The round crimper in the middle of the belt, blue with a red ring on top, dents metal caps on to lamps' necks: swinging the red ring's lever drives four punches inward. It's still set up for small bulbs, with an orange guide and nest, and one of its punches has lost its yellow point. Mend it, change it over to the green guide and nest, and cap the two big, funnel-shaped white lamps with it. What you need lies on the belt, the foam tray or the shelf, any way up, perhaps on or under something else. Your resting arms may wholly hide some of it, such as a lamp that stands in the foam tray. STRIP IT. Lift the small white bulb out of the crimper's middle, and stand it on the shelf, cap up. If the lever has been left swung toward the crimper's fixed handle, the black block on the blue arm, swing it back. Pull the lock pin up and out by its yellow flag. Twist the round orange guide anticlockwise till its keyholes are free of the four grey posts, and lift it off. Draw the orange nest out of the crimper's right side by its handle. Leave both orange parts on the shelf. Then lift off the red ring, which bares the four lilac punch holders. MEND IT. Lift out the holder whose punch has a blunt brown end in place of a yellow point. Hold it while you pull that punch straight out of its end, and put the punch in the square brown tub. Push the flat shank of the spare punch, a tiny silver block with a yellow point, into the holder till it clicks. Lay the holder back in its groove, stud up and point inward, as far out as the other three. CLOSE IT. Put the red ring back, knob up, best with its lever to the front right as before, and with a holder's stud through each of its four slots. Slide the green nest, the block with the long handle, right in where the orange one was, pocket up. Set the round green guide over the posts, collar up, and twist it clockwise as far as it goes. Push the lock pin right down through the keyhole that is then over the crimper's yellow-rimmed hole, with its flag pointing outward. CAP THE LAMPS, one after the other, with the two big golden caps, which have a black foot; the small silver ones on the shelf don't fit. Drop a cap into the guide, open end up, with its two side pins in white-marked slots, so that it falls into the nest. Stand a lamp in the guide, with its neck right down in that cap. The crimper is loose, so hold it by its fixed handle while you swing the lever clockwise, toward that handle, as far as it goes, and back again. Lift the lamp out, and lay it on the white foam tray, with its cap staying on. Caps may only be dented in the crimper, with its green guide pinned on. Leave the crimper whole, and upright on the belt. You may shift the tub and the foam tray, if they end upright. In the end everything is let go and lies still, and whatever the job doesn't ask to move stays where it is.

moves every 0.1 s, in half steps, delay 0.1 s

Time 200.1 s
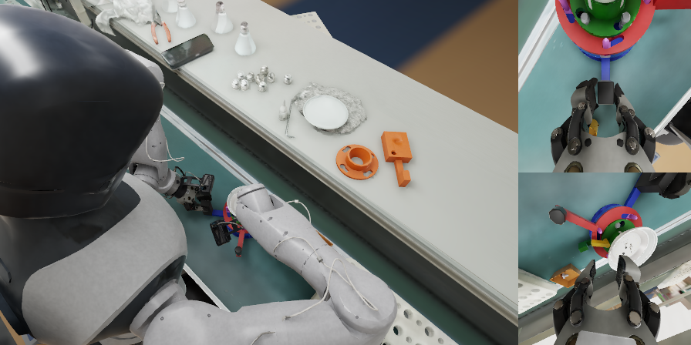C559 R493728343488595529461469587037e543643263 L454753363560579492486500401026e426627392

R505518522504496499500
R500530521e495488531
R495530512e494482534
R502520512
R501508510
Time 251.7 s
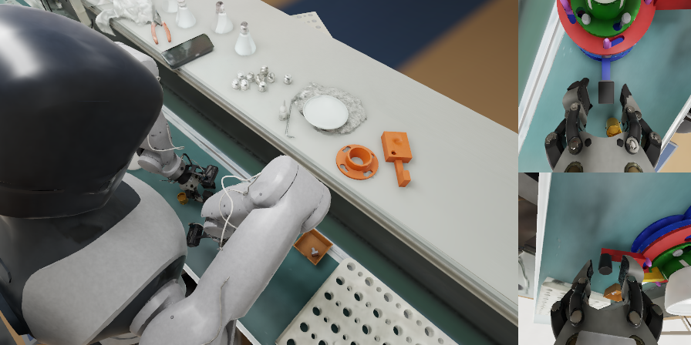C559 R477748326500600500513500599041e514618306 L456753373558579482469501405045e423623393

R500500500500500500466e507508496 L497502497497500500461
R500500500500500500477 L499502498498500501475
R500500500500500500477 L499502498500500500475
R500500500500500500477 L497502497500500500475
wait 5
R488500505
R477500509
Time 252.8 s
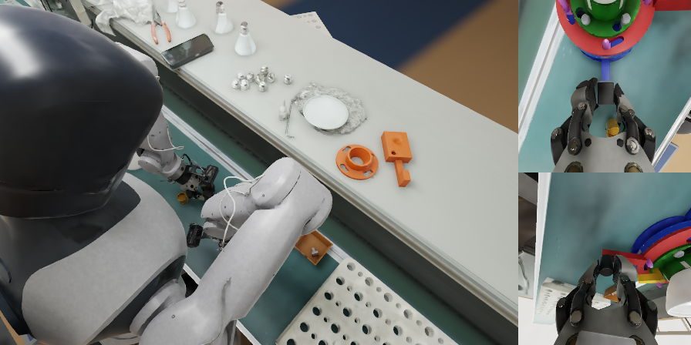C559 R476749326500600500513500599024e514619306 L456753373558579482469501405026e422624393

R463500518 L499502496
R457498523 L499500496
R458498528 L499498490
R462498532e493526511 L501496486
R470498530e501528507 L503496485
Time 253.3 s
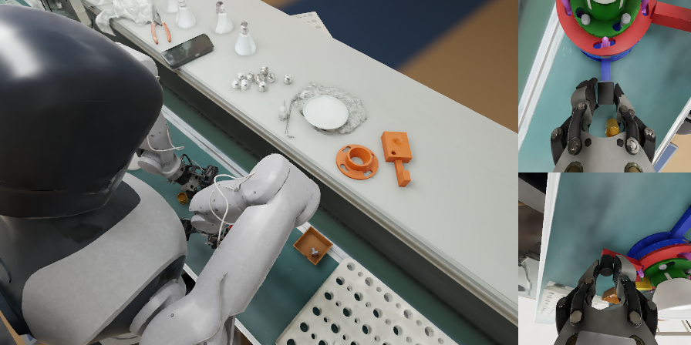C559 R468748330500600499513501599024e510622310 L456753372558579482470501405026e422624393

R476496531 L503494482
R480496530 L504494481
R482496531 L505494478
R486496530e504518502 L506494476
R488496529e507520499 L506492476
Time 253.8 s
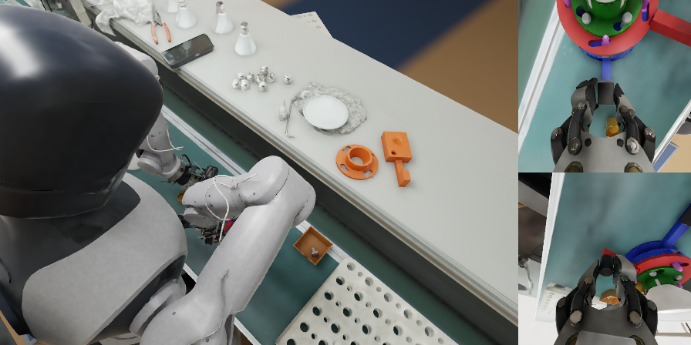C559 R463748333500600498512502599024e509626311 L455753373558580484471502404026e423623393

R492496525 L506492476496502498490
R497496521 L506494476493502498490
R498496520 L506494476493502498490
R498496520 L506494476495504497490
R498496520 L506494476495504497490
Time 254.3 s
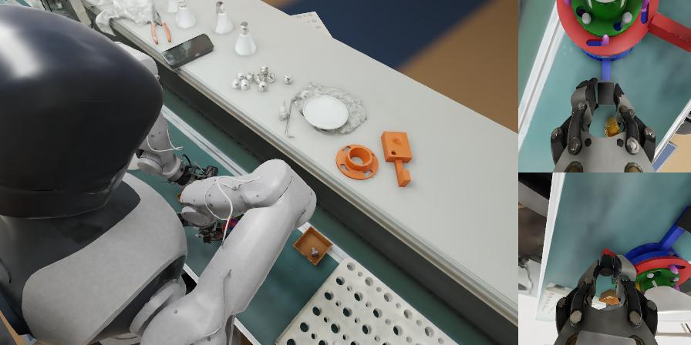C559 R462749334500600498512502599024e510628311 L455753373558580484471502404026e423623393

R498496520 L506494476495504497490
R498496520 L506494476495502497490
R498496520 L506494476495502497490
R498494525506502500490 L506492474493504498490
R496492532507502499490 L508490469493504498490
R496492535508502501490 L508488467493504498490
R495492538508502501490e507510496 L509488461493502498490
R496492535507502502490e507510496 L509488461492504496490
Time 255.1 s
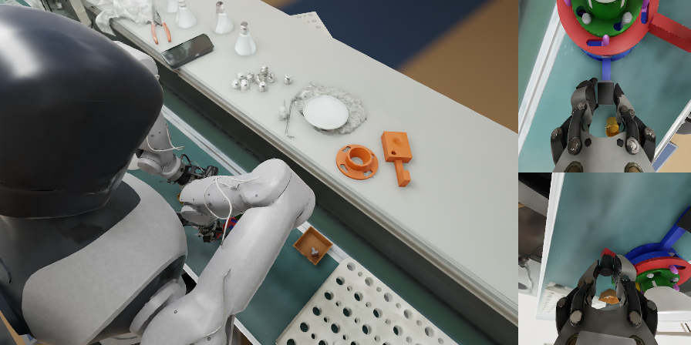C559 R462748335501600497512503599024e510628312 L455753373557581486472503404026e423623393

R496492535508504504490 L510490460492506496490
R497492534510504502490 L510490460492506496490
R497492534508504501490 L510490460492506496490
R499492533508502501490 L510490460490506495490
R499492533510502502490 L510490460490506495490
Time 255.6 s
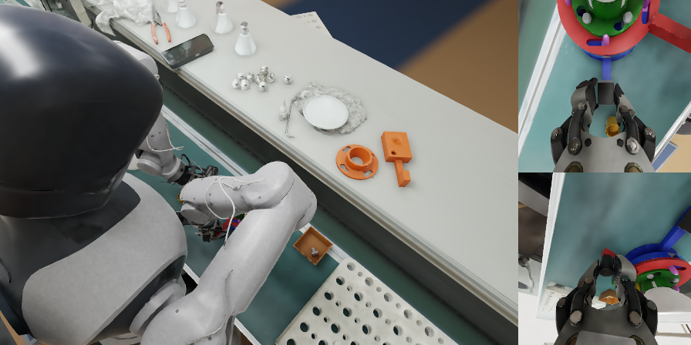C559 R462748335501600496512504599024e511630311 L455753373557581486472504404026e423622393

R499492533510502502490 L510490460490506495490
R499492533508502501490 L510490460489506496490
R499492533510502499490 L510490460489506496490
R499492533510502499490 L510490460492506496490
R499492533508502501490 L509490461492506496490
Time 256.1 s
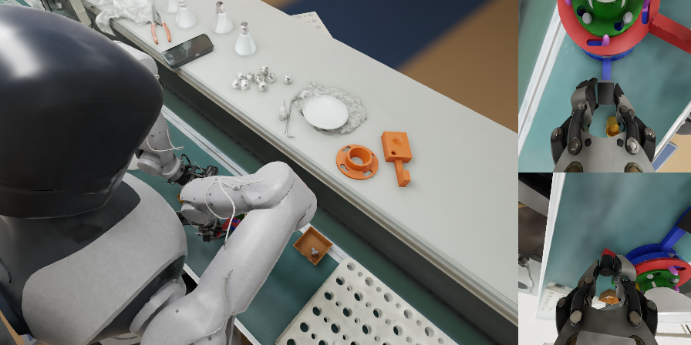C559 R462748335501600496512503599024e511630311 L455753373557581486472504404026e423622393

R499492533508502501490 L510490460490504495490
R499492533508504501490 L509490458489504496490
R504496515510504502490 L506498479489506496490
R509500498511502501490 L502504499490506495490
R524500482507502499490 L500504500495504497490
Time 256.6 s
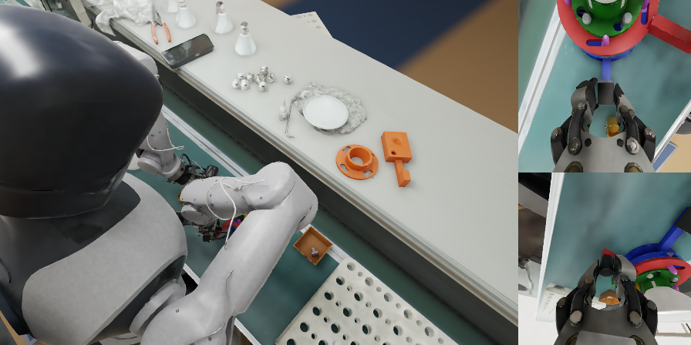C559 R462749335500600500513500599024e513630310 L456753373558579483470501405026e423623393

R536500472 L496504501
R549500469e543496467 L496502501
R554500468e547496460 L496502501
R555500472 L496502501
R554500478 L494502502
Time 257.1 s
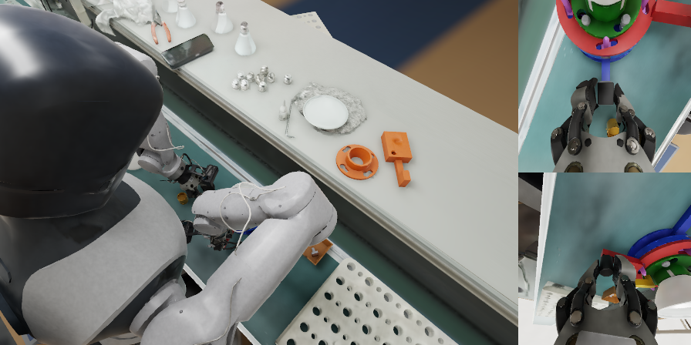C559 R471749329500600501513499599023e520629304 L456753373559579482469501405026e422624393

R537500485 L494504502
R520498493 L494504502
R504498502500500500518 L496500498498500501523
R498496507500500500518 L499498493498500501523
R498482507500500500514 L490488498500500500518
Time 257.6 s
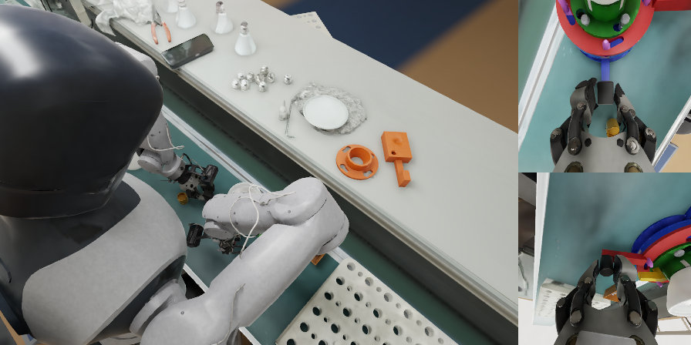C559 R477749326500600501514499599031e523626300 L455753373558579481469500405036e422624394

R498468504 L485474504
R501456504 L479470510499500496500
R502452506503500497500 L478472511497500490500
R508456525510504497491e513480478 L473478512493498480500e446512532
R511464538516508497491e516490479 L469480513491498471500e431530540
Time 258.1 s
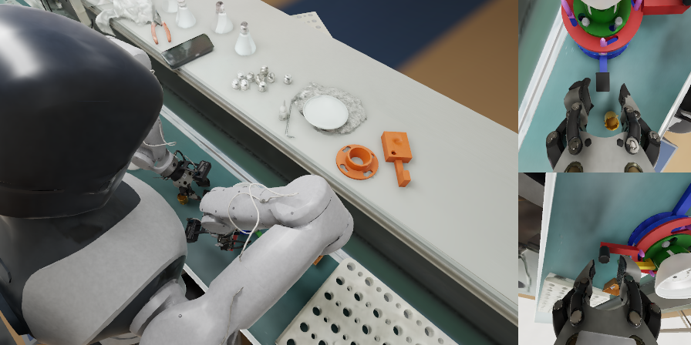C559 R477740328501600503514497599038e524621298 L451747373563575479468500405047e418622396

R521460568529516494494 L466488513491496474500
R531452592539520491500 L471492512493498477500
R526460580533516493500 L481496508494500484500
R521476559523512496500e509508492 L487500506496498493500
R514494538513508497500e507516496 L495498504
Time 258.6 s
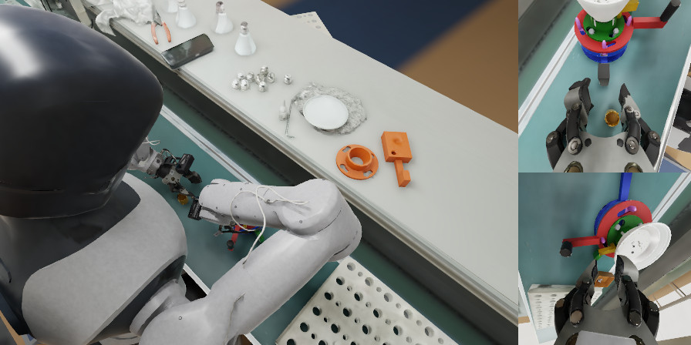C559 R483731346508596528526471592031e526619295 L445744375577559475469500405047e406629402

R507508523507504499500 Le483502504
R503524516 Le484502506
R503536513 L503498503
R502532509 L504498502
R500524506
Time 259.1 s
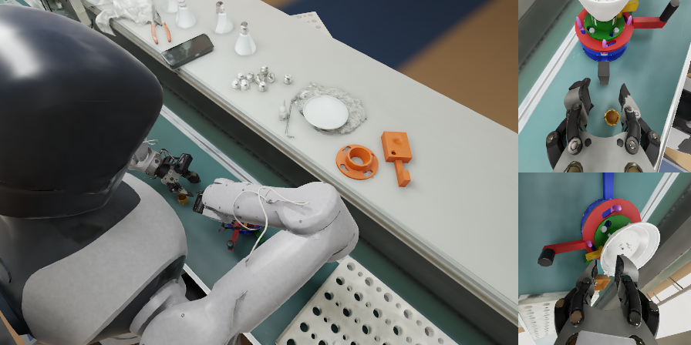C559 R485734352510594532528466590031e526623296 L444744376577558475470499405047e403629403

R500512503
R500504500
hold
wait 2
R499504498502502499490
R497506497500502497490
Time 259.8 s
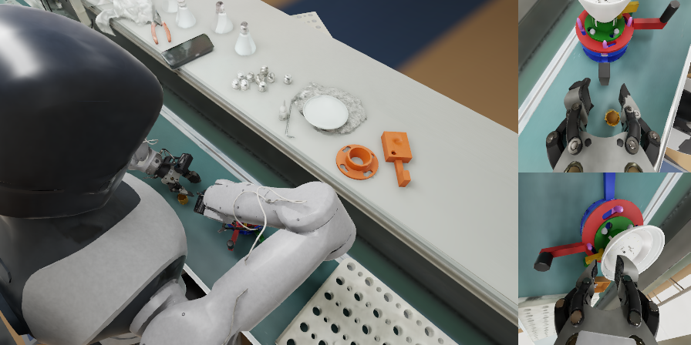C559 R485737353510594532528466590029e526625297 L445744376578558475470500405047e403629403

R496504495499500498487
R497502497499500498492
hold
hold
hold
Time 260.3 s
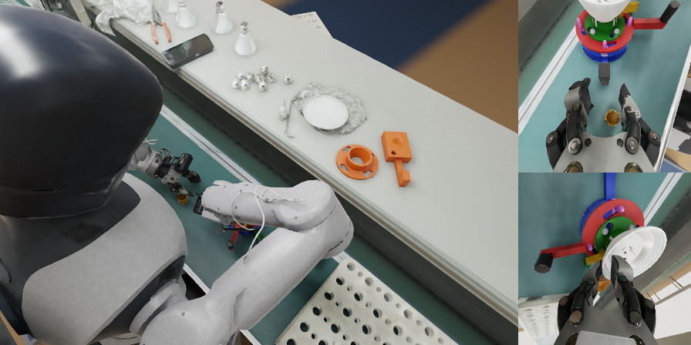C559 R485737352512594532528466590015e525625298 L445744376578558475470500405047e403629403

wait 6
R500500500500500500492
R500500500500500500492
R500500500500500500495
R500500500501500502495
R500500500501500502495
hold
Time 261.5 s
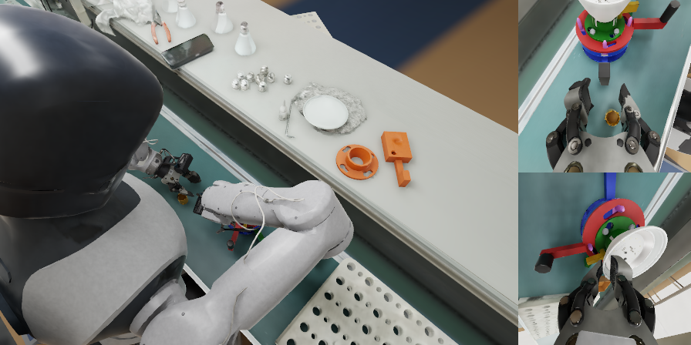C559 R485737352512594532529466590012e525625298 L445744376578558475470500405047e403629403

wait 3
R500498500500500500489
hold
R498496501
R500494503
R501492502498500501490
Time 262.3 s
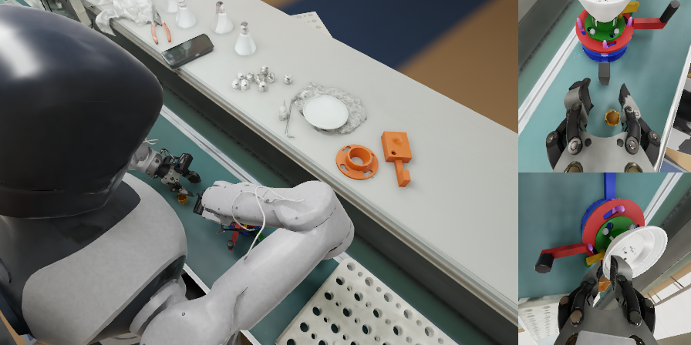C559 R485737352511594532529466589012e525625298 L445744376578558475470500405047e403629403

R501490502
R501490502
R501492502
R501494502
R501494502
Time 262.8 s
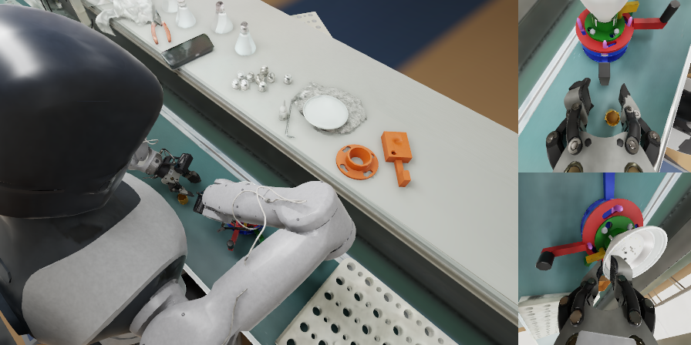C559 R485736352511594532529467590012e526624297 L445744376578558475470500405047e403629403

R501494502
R500494500
R500492500
R500490500
R501488502
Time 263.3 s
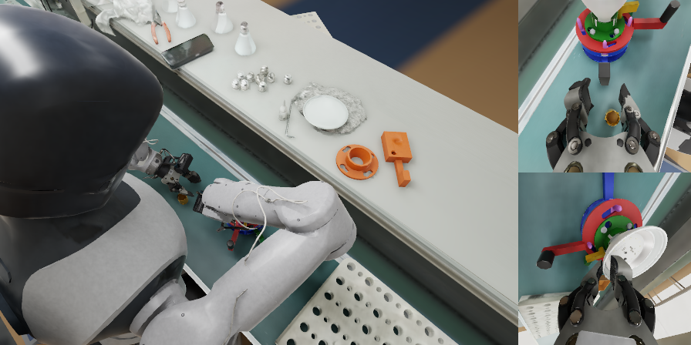C559 R485735352511594532529467590012e526624297 L445744376578558475470500405047e403629403

R501486502
R501486502
R501490502
R500490500
R502488499
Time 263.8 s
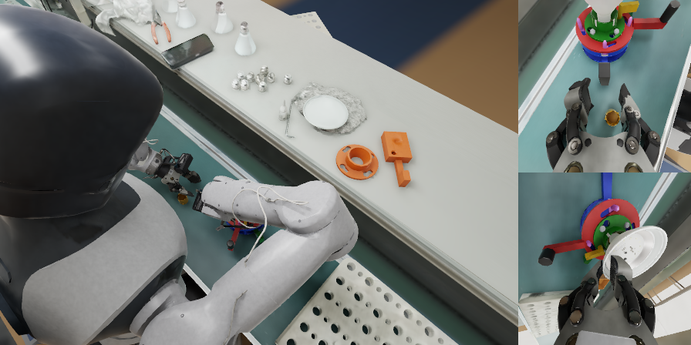C559 R485733352511594532529467590012e526622296 L445744376578558475470500405047e403629403

R503488500
R501488502
R501488502
R502490499
R502492499
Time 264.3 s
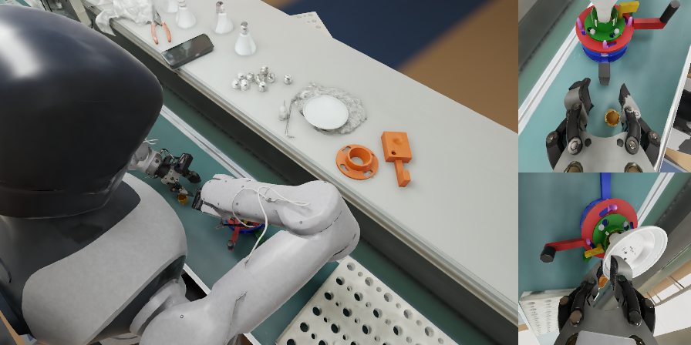C559 R485730352511594532529467590012e526621295 L445744376578558475470500405047e403629403

R501494502
R501494502
R501494502
R503492500
R503490500
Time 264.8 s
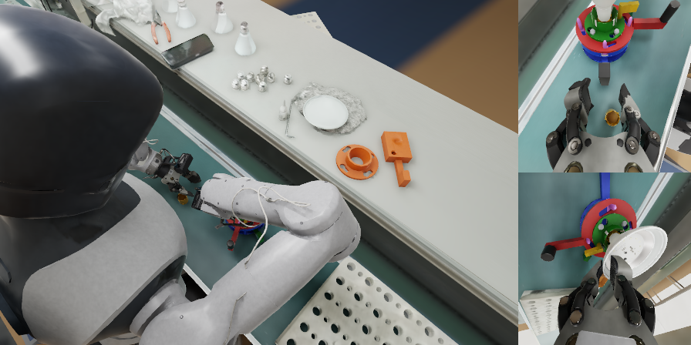C559 R485729352511594532529467590012e526620295 L445744376578558475470500405047e403629403

R500490500
R500490500
R502488499e506500492
R503488500e508502491
R500494500
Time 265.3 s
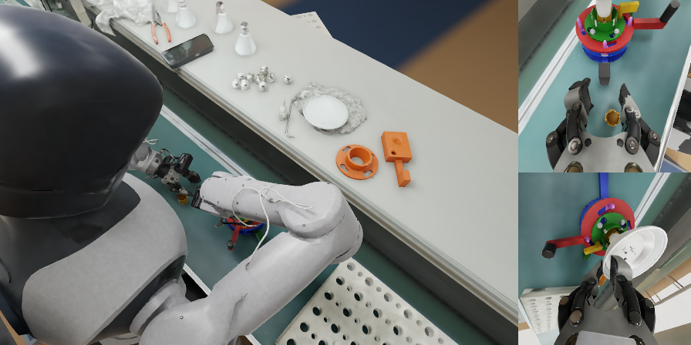C559 R485727352511594532529466590012e527619294 L445744376578558475470500405047e403629403

hold
hold
hold
R500488500 L494502500502500506507
R500478500 L490504501503498510507
R501456502 L479508500506496526500
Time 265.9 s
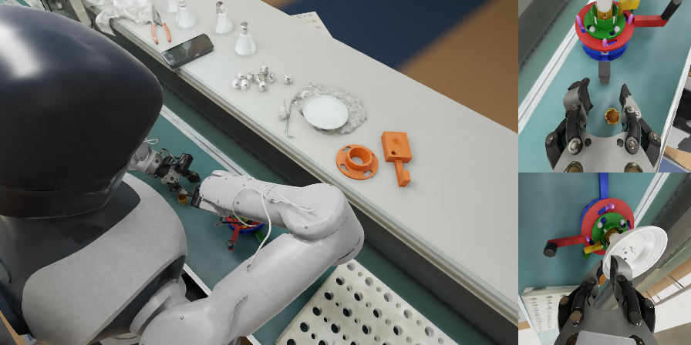C559 R484725352511594531529467590012e527619293 L444745376576560476470500405051e404627402

R503440500 L469512500508496538500
R506448500 L469508500511496541500e524442482
R510464499499500498490e507488481 L464510501512494545500e524446479
R530468477492496491490e511484473 L469508500511494543500
R549462459490494482490 L470508499511496543500
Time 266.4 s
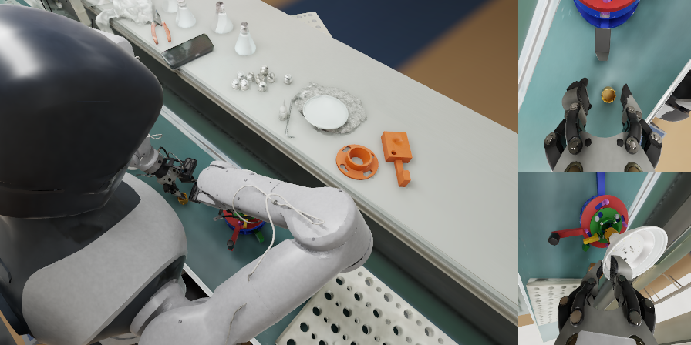C559 R486715351512595530527468591012e529613287 L435749377550586486476498403053e410616398

R573452438487492475490 L470508499511496541500
R589446425483488470490 L475508498508496535500
R598456417480488467490e516472432 L479506497506496529500e520488483
R598470415479488466490e517484436 L485504497507498523500e515492487
R593498411479488468490 L493502498504500515500
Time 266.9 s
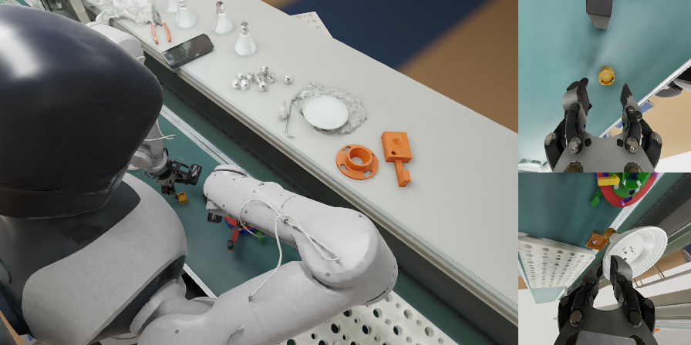C559 R506705333533593517510479597012e531605275 L427751377519598496481499402053e419610392

R593516408479488468490 L496502498502500509500
R589536404479490468490
R586546406480490470490
R581554403477490472490e501508510
R581556400475490471490e496508527
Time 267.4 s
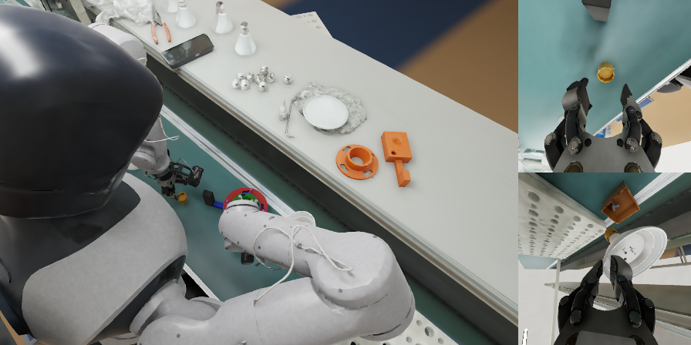C559 R530711311558581507495495600012e534606268 L426752377513599497482500402053e421610390

R585552402476488468490
R584552401474488469490
R584554401474490469490e501546554
R585552402476490468490e496558566
R578546413475488471490
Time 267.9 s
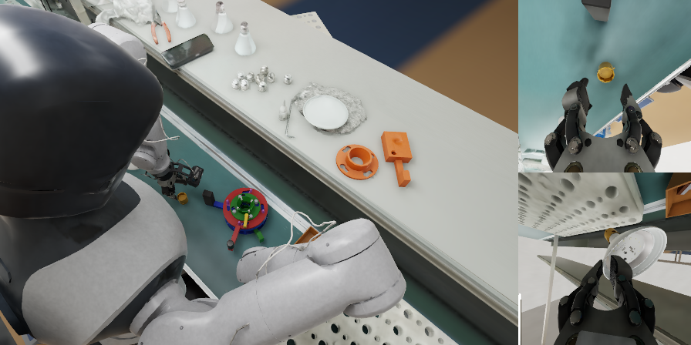C559 R551724288578563501486516598012e535614276 L426752377513599497482500402053e421610390

R569542421479490476490
R556534437483492480490e492566543
R544528447486494483490e484558550
R529518473490494488490
R519512482494496492490
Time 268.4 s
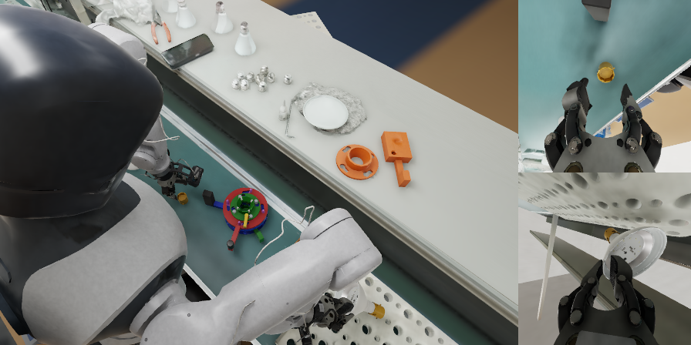C559 R566733272588547499484532593012e534629286 L426752377513599497482500402053e421610390

R511504491e488514523
R506500495e487504522
R504498505
R504498502
hold
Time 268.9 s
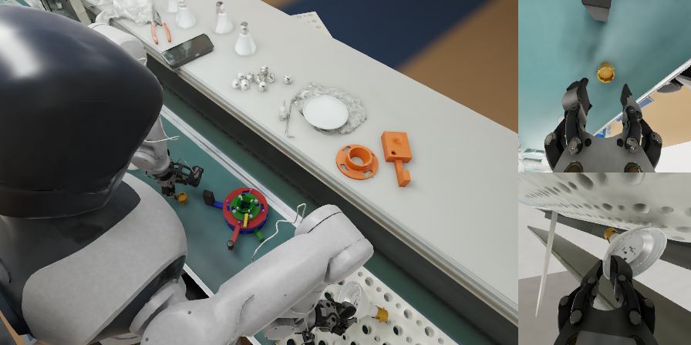C559 R567734270589545499483535592012e532633290 L426752377513599497482500402053e421610391

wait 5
R500508500 L502516499
R498516501 L506530498500498500500
R496524501e480530532 L505546493
R497528500e472536542 L505552493
R497524505 L500542494
R496518501 L499528496e493530511
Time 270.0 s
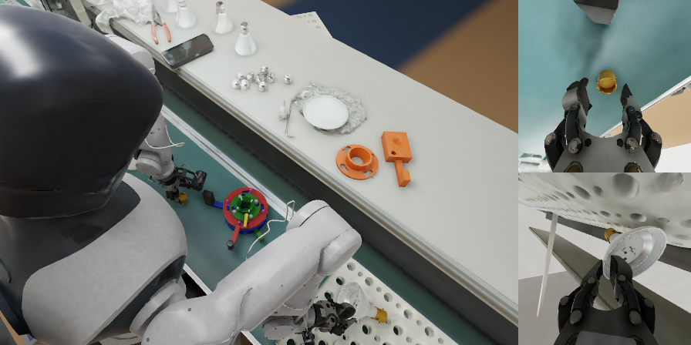C559 R568738270589545499484534593012e529637295 L427760377513599498483500402053e423618392

R496510498e484516519 L500514497500500500460e492514509
R497506500e486510517 L499504496499498498460
L497502497499500498460
L496502498500500500465
L496502498498500501465
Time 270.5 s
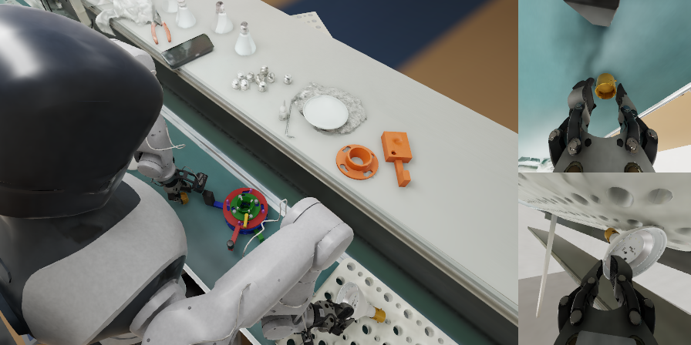C559 R567740270589545499483534592012e527640297 L428763377514599498483500402036e422621393

L496502498498500501465
L496502498
L496502498
L496502498
L496502498
L496502498
L496502498
L496502498
L496502498
R500500500502502499525 L496486498
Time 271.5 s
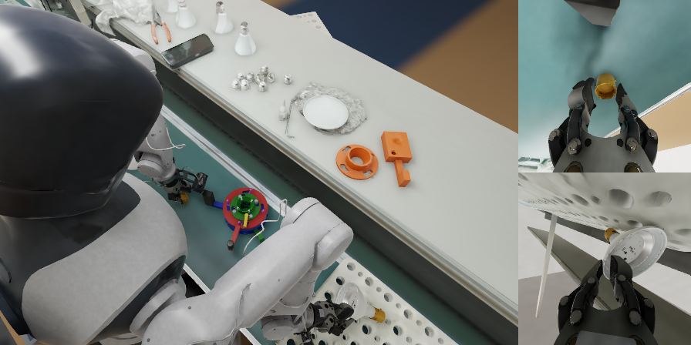C559 R567740270589545499483535592012e527640298 L428763377514599497483500402036e422620393

R500500500502502499525 L496470498
R487492500500500500520e473502530 L500434503
R473486499500500500505e462502542 L500406503
R457482505 L507410505
R452478502 L510426502502498499490e454428489
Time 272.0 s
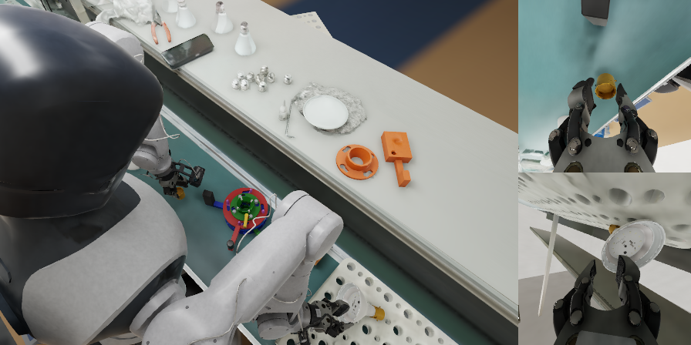C559 R564738270590544499484534593036e523640302 L427749376513599496483499402036e419608391

R463484503e460498536 L529446497502494499490e462450493
R477488504e453500540 L552458490500490497490
R488494508 L587472479500486497490
R494498500 L613482473502480499490
Re473506520 L630490468500480497490
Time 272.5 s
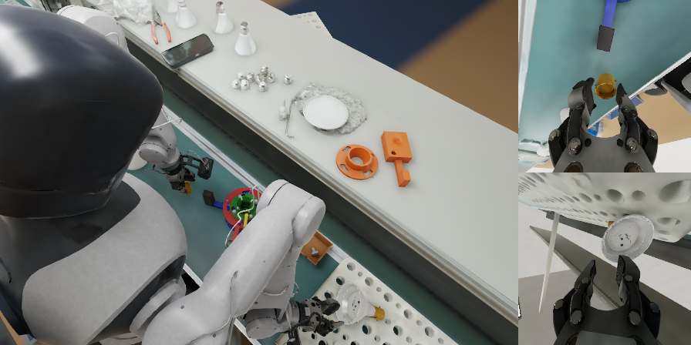C559 R558735270589545499484534593036e516640308 L440738374513599499494500400036e415598387

Re467506523 L628498465499480498490e531536503
R498500504 L626500467499480498490e534544503
L625502462497480497490
L612502468500482497490
Re479504512 L599502471499484498490
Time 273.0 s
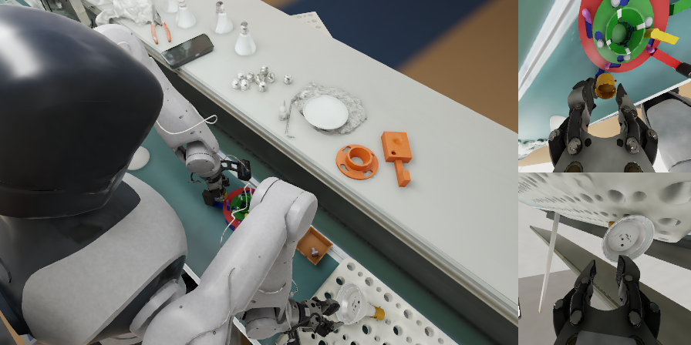C559 R557735270589545499484535592036e512641311 L471737367513599502513500401036e425605385

Re478504514 L578502478499486498490
L562502484499490498490
L539502488500494500490
L526500494
L512502495e500512506
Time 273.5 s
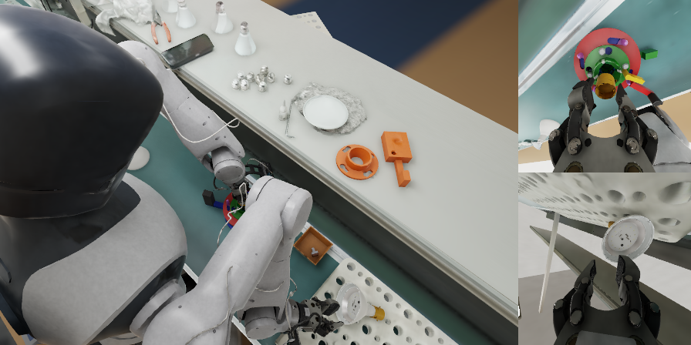C559 R557735270589545499484534592036e510641312 L487737363513599503523500403036e433611381

L503502497e496510508
hold
hold
hold
L500512500
L500522500
